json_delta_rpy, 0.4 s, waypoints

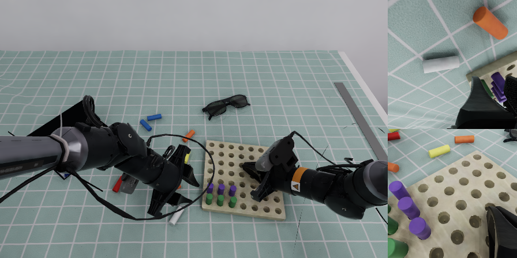R 331 -114 25, 58 60 -55, 72 -70 -1, 0. L 261 30 49, 5 -54 -84, 86 -40 31, 30. Camera 25 32 554, 63 -2 -78, -2 -100 2

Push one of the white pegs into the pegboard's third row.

{"right": {"position": {"x": -1.8, "y": -1.0, "z": -3.7}, "rotation": {"roll": -1.0, "pitch": 1.2, "yaw": 0.1}}, "left": {"position": {"x": -15.0, "y": 10.3, "z": 12.5}, "rotation": {"roll": 6.3, "pitch": -19.6, "yaw": -11.3}, "grip": 0.31}}
